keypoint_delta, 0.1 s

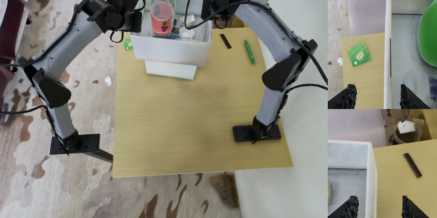R 186 564 610, 11 76 64, 99 -2 -15, 43. L -125 562 564, 9 74 67, 99 1 -14, 44. Camera 841, -1 94 35, 100 1 0

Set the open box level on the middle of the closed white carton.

R497496498490497503499500502 L506495498509493504500495506
